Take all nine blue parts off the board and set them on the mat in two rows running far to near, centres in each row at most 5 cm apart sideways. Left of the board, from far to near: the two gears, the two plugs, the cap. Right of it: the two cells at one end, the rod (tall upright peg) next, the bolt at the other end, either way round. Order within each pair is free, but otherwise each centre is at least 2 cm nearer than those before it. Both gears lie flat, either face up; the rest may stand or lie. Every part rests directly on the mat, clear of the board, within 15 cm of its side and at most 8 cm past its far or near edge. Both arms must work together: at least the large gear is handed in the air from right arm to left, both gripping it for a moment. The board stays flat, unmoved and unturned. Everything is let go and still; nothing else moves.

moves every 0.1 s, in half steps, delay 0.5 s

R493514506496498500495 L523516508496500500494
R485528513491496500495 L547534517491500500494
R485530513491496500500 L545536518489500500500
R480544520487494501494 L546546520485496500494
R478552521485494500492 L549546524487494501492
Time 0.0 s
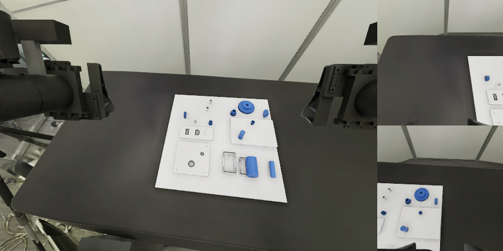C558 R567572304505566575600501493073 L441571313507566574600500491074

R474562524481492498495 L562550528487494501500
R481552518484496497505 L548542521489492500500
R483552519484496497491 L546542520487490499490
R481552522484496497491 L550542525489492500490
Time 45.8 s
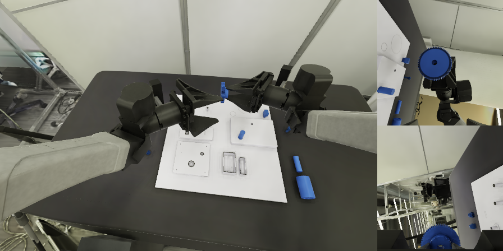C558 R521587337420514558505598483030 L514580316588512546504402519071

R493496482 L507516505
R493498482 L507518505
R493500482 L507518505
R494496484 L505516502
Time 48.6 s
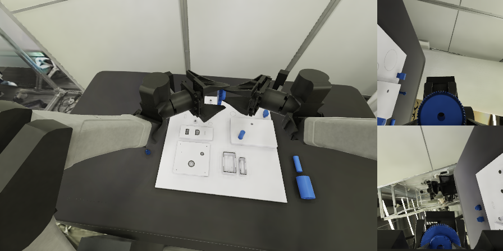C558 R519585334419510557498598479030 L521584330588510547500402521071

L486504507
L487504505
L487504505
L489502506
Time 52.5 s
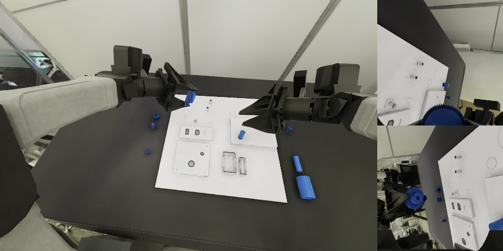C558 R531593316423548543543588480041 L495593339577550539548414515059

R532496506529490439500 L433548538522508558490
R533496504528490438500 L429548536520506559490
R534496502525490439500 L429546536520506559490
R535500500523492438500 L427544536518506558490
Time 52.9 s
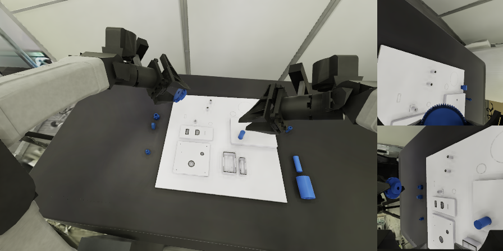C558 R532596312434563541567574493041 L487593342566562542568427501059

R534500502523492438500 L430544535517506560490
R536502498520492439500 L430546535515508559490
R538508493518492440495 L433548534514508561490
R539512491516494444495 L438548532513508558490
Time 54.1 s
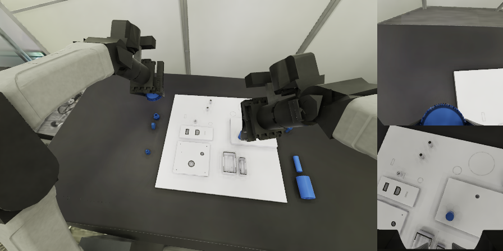C558 R536604308480586546597512521035 L462606354519582553598489482059

R514518504501502487500 L504526515502504510490
R514516504500502489500 L506524511500504509490
R514516502500502491500 L506520507500504509490
R513514501500502491500 L507516505501502507490
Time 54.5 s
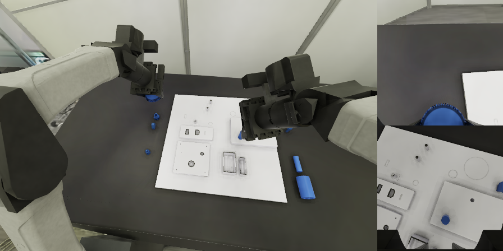C558 R537604309483586548597507522035 L461609356516583553598493482059

R511514500499502493500 L507512503501502507490
R511512500499502493500 L508514501499502506490
R511512500499502493500 L510514502499502506490
R509510500498502495500 L508512501
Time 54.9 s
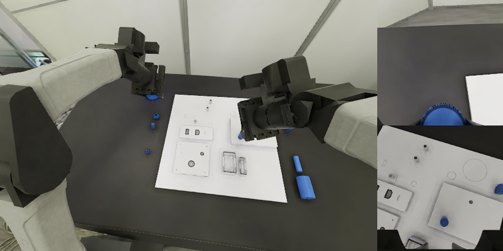C558 R537605310485586550597504522035 L460611358514583554598495481059

R506506501 L504508502
hold
hold
hold
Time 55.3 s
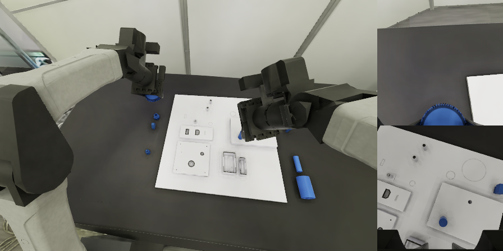C558 R538606310487586550598502522035 L460612358513583554598497481059

hold
hold
R495520515 L501520507
R493540530 L503540512
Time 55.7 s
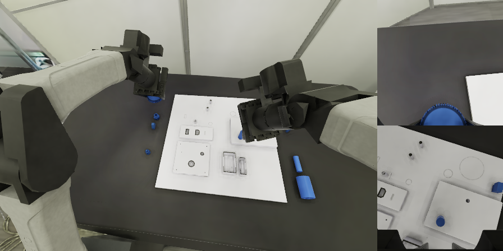C558 R539607310489586549598500521035 L461613358512583554598499480059

R491554535 L501554512
R492552534 L502560505
R493538530 L500552500
R492524527 L499544497
R495506522 L499532493
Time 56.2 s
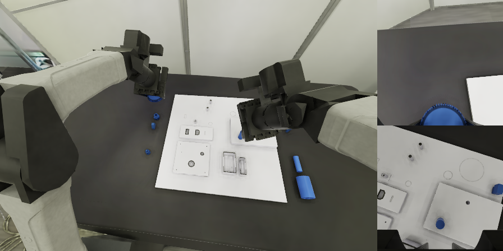C558 R538609313489586550598500521035 L462614360512582556598499480059

R496492518 L499522488
R495484517506500501500 L497516488
R495482517506500501500 L497512488
R496482518506500501500 L497512488
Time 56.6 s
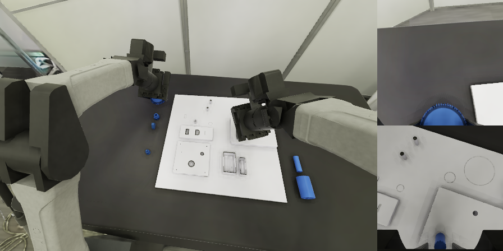C558 R537619316489587547598500521035 L462622363512582556598499480059

R495484517506500501500 L497514488
R495484515506500501470 L497512488496500500516
R497488512504500502470 L499512488496500500516
R498492505502500501483 L498508490496500498513
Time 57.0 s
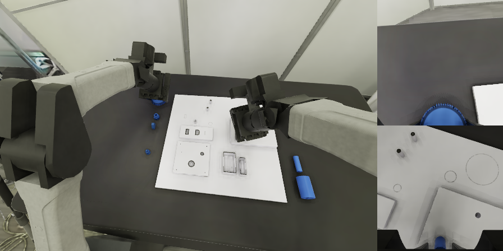C558 R537620316490588547598500521035 L462623363512582556598499480059

R498494504502500501493 L498504495
R498494504502500501493
R500494504502500501493
R500496504
R498496504
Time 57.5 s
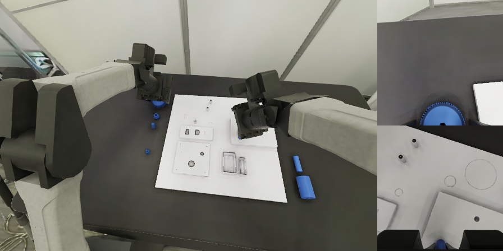C558 R537619318490587548598500521013 L462624362512583555598499480075

R498484504 L502486501
R498472504 L503474503
R498450510 L503450508
R498434514 L506422522505502498500
R497432523 L509410535512502499500
R496444518 L509416535512502497500
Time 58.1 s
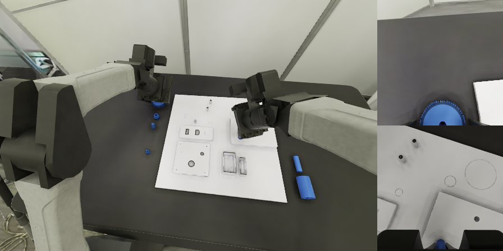C558 R537619318490587548598500521013 L462625362512583554598499480074

R500472504 L506444522510500498500
R502494496 L505466518507500499500
R503508488 L503476512
R504510486 L502476514
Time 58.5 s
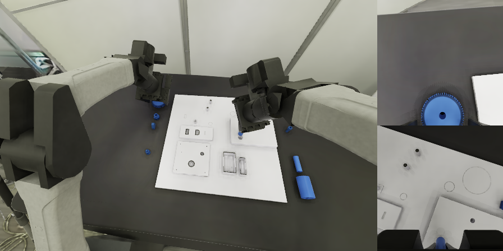C558 R536609321489586549598500522013 L462619361511585551598499480074

R503510488 L502478514507500499500
R505510489 L502478514507500499500
R504510491 L501482512
R503508493 L502484510
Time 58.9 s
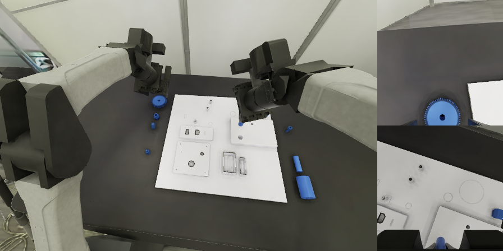C558 R535605323489585551598500522013 L462615362511585552598499480074

R503508493 L502492505
R503508493
R502508495
R501508494
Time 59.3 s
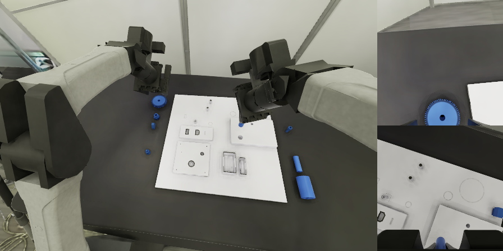C558 R536605323489586551598500522013 L462613363512584553598499480074

R501508494
R501508494
R502506496
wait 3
R520500494500506500490 L486488478500496500500
